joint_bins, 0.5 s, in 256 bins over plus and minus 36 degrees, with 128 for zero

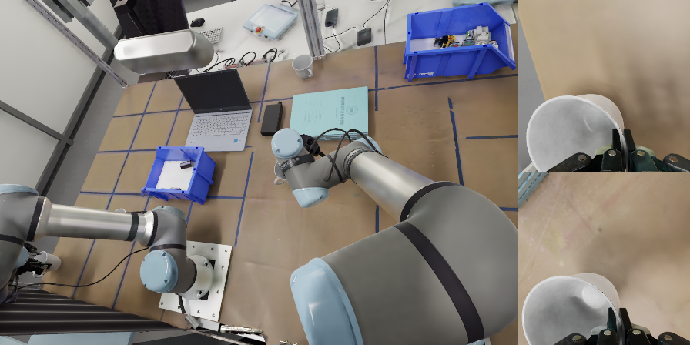R joints 120 -80 123 -146 -86 71, 374 17 88, 14 17 -98, -63 -74 -22, 6. L joints 18 -120 -93 -46 83 122, -55 1080 83, 6 22 -97, -26 -94 -23, 6. Camera 4 -215 927, 39 37 -84, 15 -93 -34

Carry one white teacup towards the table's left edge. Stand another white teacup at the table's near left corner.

128 129 129 126 128 128 0 128 126 129 129 128 128 0
